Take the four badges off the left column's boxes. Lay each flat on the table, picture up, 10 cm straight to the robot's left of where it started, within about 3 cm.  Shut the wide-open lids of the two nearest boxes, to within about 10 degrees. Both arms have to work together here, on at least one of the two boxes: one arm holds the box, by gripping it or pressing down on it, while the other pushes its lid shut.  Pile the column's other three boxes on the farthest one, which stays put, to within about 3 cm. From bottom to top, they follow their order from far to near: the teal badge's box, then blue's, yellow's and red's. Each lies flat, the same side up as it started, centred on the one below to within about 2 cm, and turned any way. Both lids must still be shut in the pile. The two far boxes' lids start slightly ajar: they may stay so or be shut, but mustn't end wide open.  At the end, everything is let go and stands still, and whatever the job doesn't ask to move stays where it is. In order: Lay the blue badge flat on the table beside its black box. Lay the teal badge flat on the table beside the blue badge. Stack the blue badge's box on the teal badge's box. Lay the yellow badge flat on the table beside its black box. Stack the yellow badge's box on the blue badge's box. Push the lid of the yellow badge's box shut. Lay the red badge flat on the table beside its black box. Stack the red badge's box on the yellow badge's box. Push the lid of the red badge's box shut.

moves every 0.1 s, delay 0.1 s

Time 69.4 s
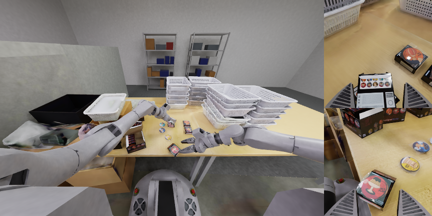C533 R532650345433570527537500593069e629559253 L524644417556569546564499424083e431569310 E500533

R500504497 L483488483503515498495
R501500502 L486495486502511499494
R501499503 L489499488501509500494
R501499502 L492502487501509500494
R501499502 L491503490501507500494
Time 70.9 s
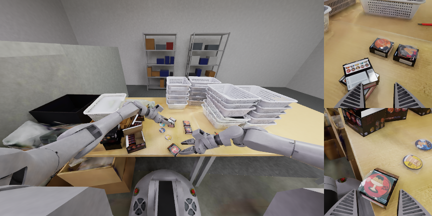C533 R532650345433570526537500593069e627564251 L516641405569565532541501409048e417565306 E500533

L500503497499500500494
R501500502 L500503497499500500494
R501500502 L500502497499500500494
L500502498499500500494
L500503498499500500494
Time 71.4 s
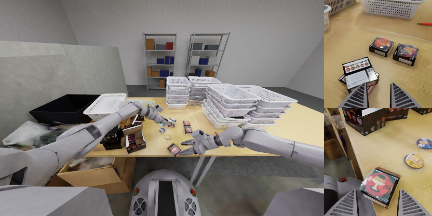C533 R531651344433570526537500593069e627565250 L516641404569565532541501409036e416566306 E500533

L500503498500500500494
L499503498500500501494
L499502498500500501494
L499503499499500500494
L498504499499500500494
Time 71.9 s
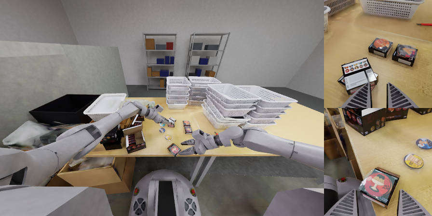C533 R532651344433570526537500593069e627565250 L516641404569565531541501409024e416566306 E500533

L499503499500500501494
L500501499500500501494
L499502499499500500494
L498503499499500501494
L499502499500500501495
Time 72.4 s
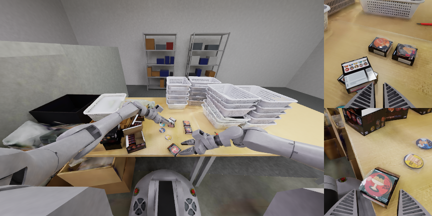C533 R532651344433570526537500593069e627565250 L515641404569565531541500409011e416566306 E500533

L500502499500500500495e501504498
L499503499500499500495
L500505497
L499505497
L498504499
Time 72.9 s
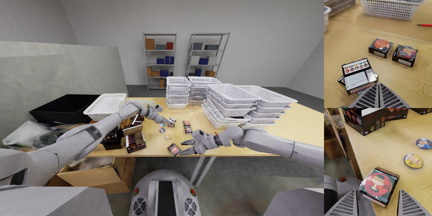C533 R532651344434570526537500593069e626566250 L516641404570564532541501409000e416567305 E500533

L498504499
L497505499
R496501502 L497505499
R491502504 L498504499
R485503506 L498504499
R482504506 L497504499
R488501504e489519502 L497504499
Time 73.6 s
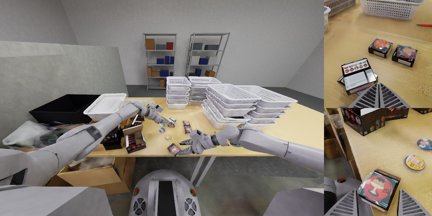C533 R527653346434570526537500593069e624570252 L516641404570564532541501409000e416567305 E500533

R490502504e489518501 L498504499
R489509500 L498504499
R491507500 L498504499
R493503502 L498504499
R494504501 L498504499
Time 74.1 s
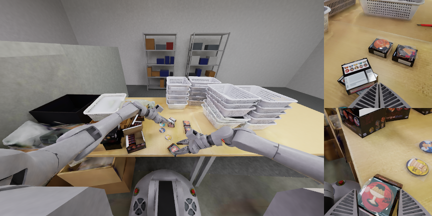C533 R524654348434570526537500593069e620576253 L516641404570564532541501409000e416567305 E500533

R495504502 L498503500
R496503502
R496502501
R496503501
R496503501
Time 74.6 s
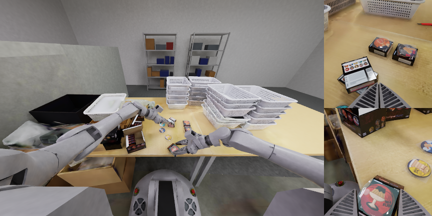C533 R522656349434570526537500593069e618578253 L516642404569565532541501409000e416567305 E500533

R496502500
R497502500
R498501500500499500495
R499500500500499500495
R499500500500500500494
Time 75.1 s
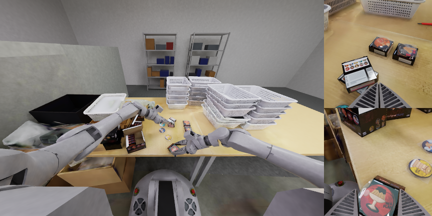C533 R521657349434570526536500593064e617579254 L515642404569565532541501409000e416567305 E500533

R498500500500500500494
R498500500500500500494
R498500499500500500494
R498500499500500500494
R498500499500500500494
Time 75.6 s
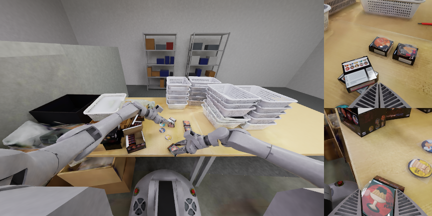C533 R521657349434570526537500593054e617579254 L515642404569565532541501409000e416567305 E500533

R499500499500500500495
R499500499500499500495
R499500499500499500507
hold
hold
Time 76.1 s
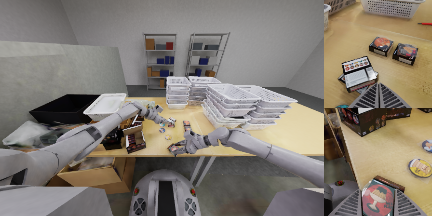C533 R521657349434570526536500593053e617579254 L515642404569565532541501409000e416567305 E500533

hold
hold
hold
R499496500
R499492500
R494487501
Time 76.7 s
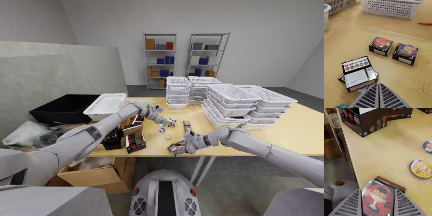C533 R521657348434570526536500593053e617580255 L515642404569565532541501409000e416567305 E500533

R489482503
R476487504
R466494504
R474497502
R473496504
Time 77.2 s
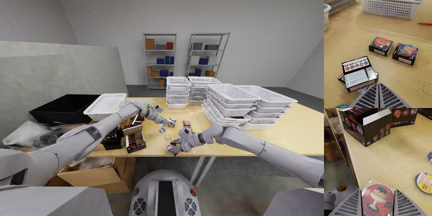C533 R512652349434571525536500593053e613583258 L515642404569565532541501409000e416567305 E500533

R468499504
R468496503
R473504504
R475515503
R484518502
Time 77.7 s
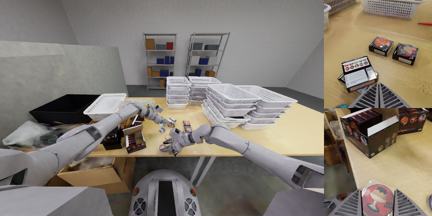C533 R498655350434571526536500593053e606589263 L515642404569565532541501409000e416567305 E500533

R493518502
R498514502
R499510500
R498505498499501501515
R498503498499500501515
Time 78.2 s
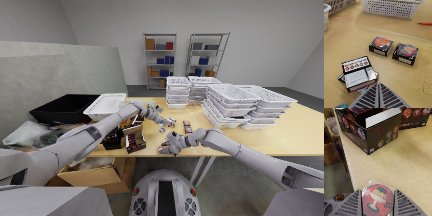C533 R496661351434570526536499593056e602591263 L515642404569565532541501409000e416567305 E500533

R499501498499500501509
hold
R499500499
R499500499
R499492498
R498485498
R506475499500506500500
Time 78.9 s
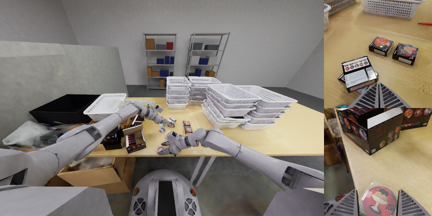C533 R495660350433570525536500593067e602592262 L515642404569565532541501409000e416567305 E500533

R514468499500511500500
R524484488499513499515
R532499485498514499515e506504459
R529506482497512500508e504504460
R527508480497512500500
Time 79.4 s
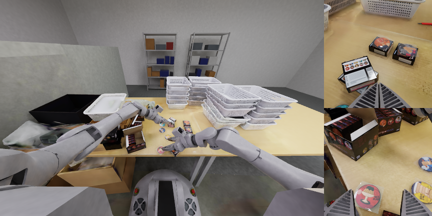C533 R506649351440569540554498584080e605591253 L515642404569565532541501409000e416567305 E500533

R531506483498513500500
R528507482498511500500
R523508483498509500500
R519505487498507501500
R515503489498506501500
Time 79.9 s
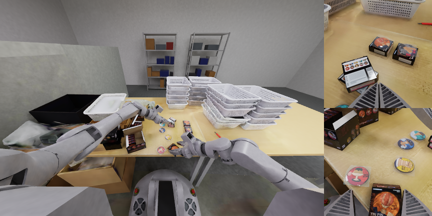C533 R521650346450570551571499571081e607591236 L515642404569565532541501409000e416567305 E500533

R513503491499505500500
R510502493499503500500
R506502495
R505501496
R506500497
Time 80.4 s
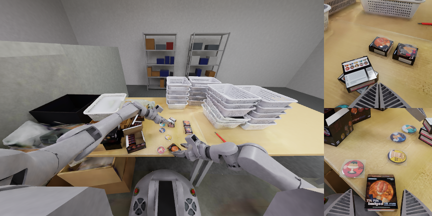C533 R526651344452570553574499567081e607590230 L515642404569565532541501409000e416567305 E500533

R506500497
R505500497
R504501496
R505501496
R504501497
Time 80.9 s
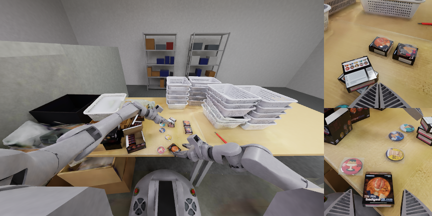C533 R529650343452570553574499568081e609588228 L515642404569565532541501409000e416567305 E500533

R502501498
hold
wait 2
R499503502
R495507505
R489512512500501501500
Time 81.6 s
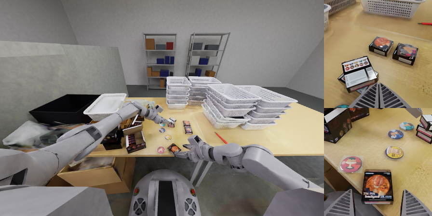C533 R529652343452571552574500568081e609588228 L515642404569565532541501409000e416567305 E500533

R487514519
R488512520
R490510519
R491509516
R493507513
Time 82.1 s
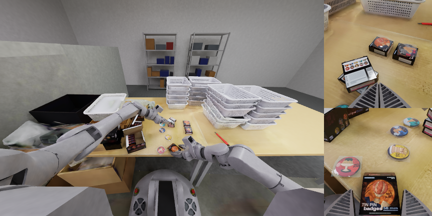C533 R523661349452571552574501567081e604593234 L515642404569565532541501409000e416567305 E500533

R495504510
R496502507
R498500504501501500495
R499499502501500500495
R499500500500500500494
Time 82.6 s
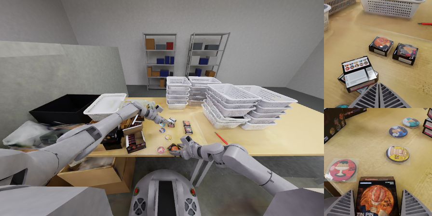C533 R521662352452570553575500566077e602595236 L515642404569565532541501409000e416567305 E500533

R499501499500500500494
R499501500500500500494
R499501500500500500494
R499501499500500500494
R499501499500500500495
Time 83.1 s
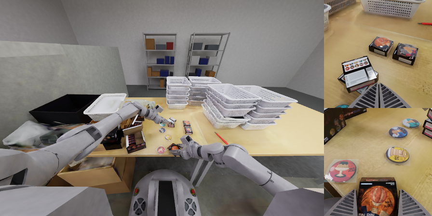C533 R521662352452570553575500566068e602595236 L515642404569565532541501409000e416567305 E500533

R499500499500500500495
R499493499500500500507
R499486499
R500475504500499499500
R500468508500497499500
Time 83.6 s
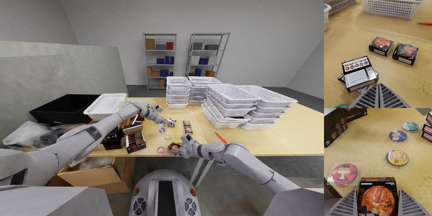C533 R521658352452570553574500567068e602594238 L515642404569565532541501409000e416567305 E500533

R500469511501497500500
R499478521501496500500
R499484530500496500500
R500484537500496499500
R500487526501497499500
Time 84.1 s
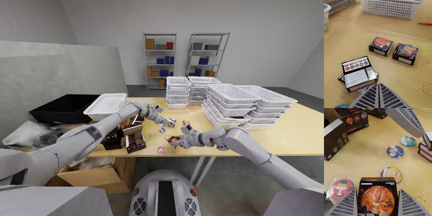C533 R520647361449570549570501571068e603593250 L515642404569565532541501409000e416567305 E500533

R500486528501497500500 L498498498500501500500
R498489531500496500500 L496496497500502500500
R501483541502496500500 L494494498500503500500
R501485530502497500500 L497494499
R501487526502498499500 L493493499501503500500
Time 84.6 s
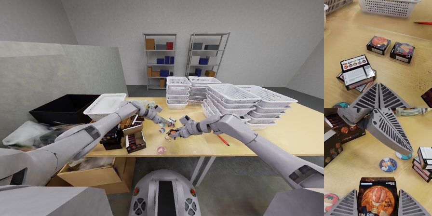C533 R520641376445570545565501576068e603589267 L513641402570565529539500408000e415566305 E500533

R499490523 L491491496501504500500
R499488524501498500500 L490490498501504499500
R499491519e501490518 L493492498501504499500
R500492517 L494493499
R500493513501499500500 L496495499501502500500
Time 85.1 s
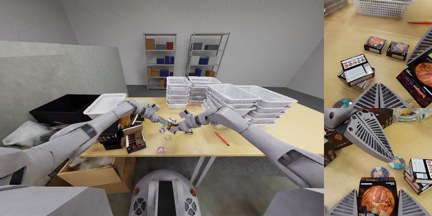C533 R520638384444570544563501578068e602586275 L510638401572565526534500406000e413564305 E500533

R499495509 L497494498
R499496509 L497494499501502500500
R499497507 L498495498
R498497506 L499495500500502499500
R498497506 L499496499
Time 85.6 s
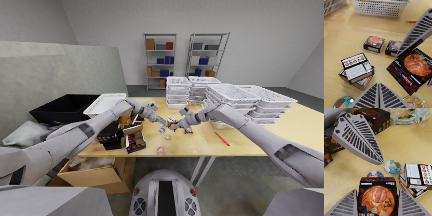C533 R520637388444570544562501578068e602584279 L507637399573565523531500405000e411562305 E500533

R498497506 L499495500
R499498505 L500495499
R499498503 L501496499
R498499501 L501497499
L501498500
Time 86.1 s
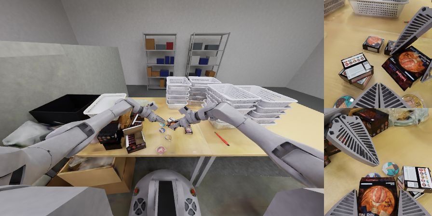C533 R520636390444570544562501578068e601584280 L507636399573565523530500405000e411562305 E500533

L501498500
L501498500
L502498499
L501498500
L501498500
L501498500
L501498500
L501498500
L501498500
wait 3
L507500495
L512500491
L509503491
L507504493
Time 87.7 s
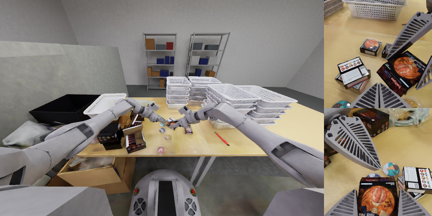C533 R520636390444570544562500579068e601584280 L510635397573564523530500405000e411563304 E500533

L507505494
L506504494
L505504494
L504505495
L504506496
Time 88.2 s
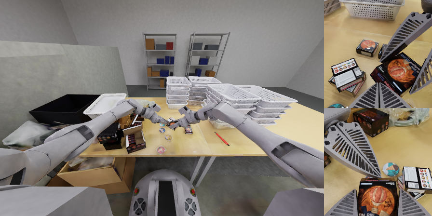C533 R520636390444570544562500579068e601584280 L513636395573564523530500405000e410564303 E500533

L504505496
L504505496
L503505497
L502504497
L502504497
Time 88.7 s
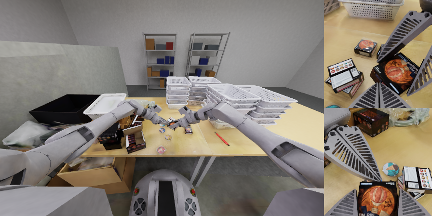C533 R520636390444570544562500579068e601584280 L514637394573564523530500405000e411565303 E500533

L502504497
L501504498
L500503498
L500503498
L500503498
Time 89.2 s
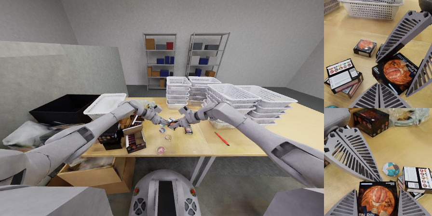C533 R520636390444570544562500579068e601584280 L515637394573564523530500405000e411565302 E500533

L500503499
L500503499
L500503499
L500503499
L500502499
L500502499
L500502499
L500502499
L500502499
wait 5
L495497500
L489494501
R500501507 L479486501
R501502515 L471479502
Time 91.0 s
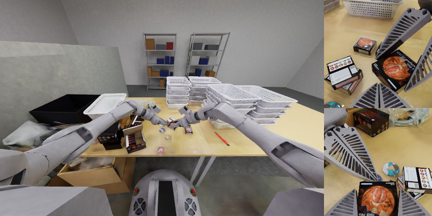C533 R520636390444570544562501579068e600584281 L512636393573564523530499405000e409565301 E500533

R501500512 L479486503
R500499521501504500500 L490493495501500501500
R500503531500507500500 L496494486
R499504530500507500500 L496497485
R500503531500508500500 L499501486
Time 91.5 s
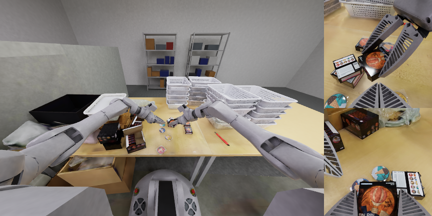C533 R520637401447570547567500575068e595584286 L505631390573565523530500405000e403563298 E500533

R500505534500509500500 L504503486
R499504530500507501500 L505503487500500501500
R499503529499507501500 L504503488
R500503533500508500500 L504502489
R498507526500506500500 L503501492
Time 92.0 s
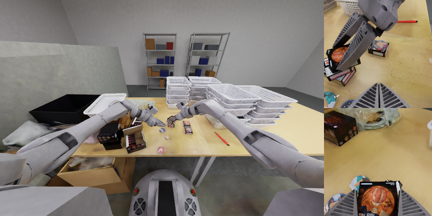C533 R521640417454570554577501564068e585584294 L507633383572565523530501404000e400565294 E500533

R497511517 L502501495
R499510509
R500508504
R500505501500500500515 L499498502
R500502500500500500515 L499498502
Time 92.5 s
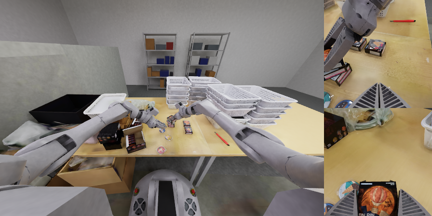C533 R521645423456570556579501561073e579583297 L508634381572565523530501404000e400565293 E500533

R500501500500500500509 L499498501
hold
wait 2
R502497497
R504493495
R511486488
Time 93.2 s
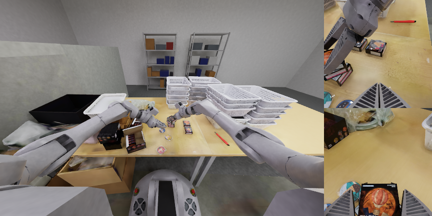C533 R521643423456570556579500562081e580583296 L508633381572565523530501405000e400565292 E500533

R515480483
R519481478
R520485477
R519489479
R512496486
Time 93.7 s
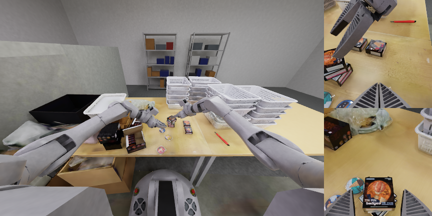C533 R527633414456570556579500562081e588584292 L508633381572565523530501405000e400565292 E500533

R510498488
R510496488
R510496489
R509497490
R507498491e513496494
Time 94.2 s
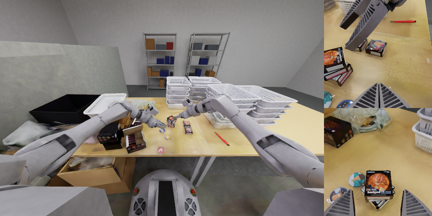C533 R531630409456570556579500562081e593584288 L508633381572565523530501405000e400565292 E500533

R506499493e513495495
R507498496
R504497497
R504497497
R505498496
